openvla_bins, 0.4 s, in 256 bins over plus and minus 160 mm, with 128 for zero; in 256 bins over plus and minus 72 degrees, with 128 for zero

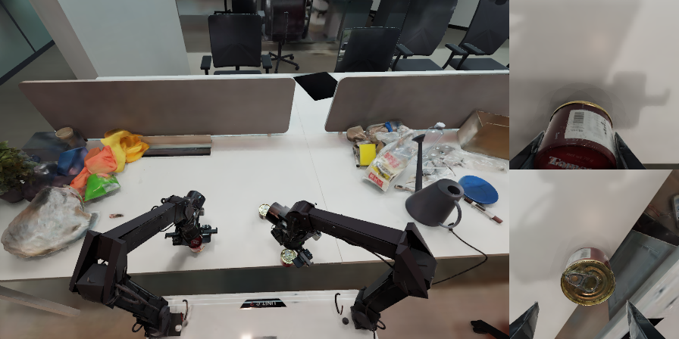R 113 277 762, -1 66 75, 55 63 -55, 70. L -211 266 815, 0 66 75, 100 -6 5, 52. Camera 835, 1 -65 -76

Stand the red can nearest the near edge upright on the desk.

128 128 128 128 128 128 205 128 129 129 128 128 128 34
